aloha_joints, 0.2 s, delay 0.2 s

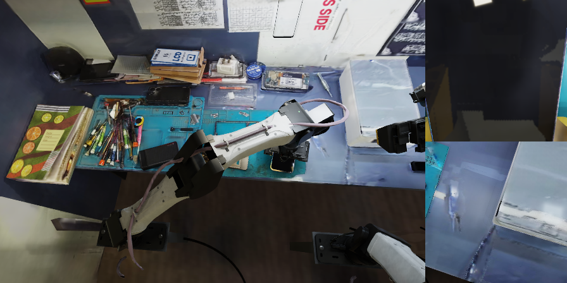R joints -25 66 67 -65 -22 -36, 258 -362 227, 53 17 -83, 29 -96 -1, 93. L joints -59 150 136 -71 -2 -49, 271 -140 18, 8 -7 -99, -19 -98 5, 69. Camera -4 3 739, 39 11 -91, 7 -99 -9
[-1.036, 2.624, 2.380, -1.232, -0.027, -0.850, 0.74, -0.442, 1.148, 1.167, -1.138, -0.379, -0.636, 0.99]

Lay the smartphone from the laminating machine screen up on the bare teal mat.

[-1.036, 2.624, 2.364, -1.216, -0.028, -0.851, 0.93, -0.442, 1.148, 1.167, -1.138, -0.379, -0.636, 1.00]
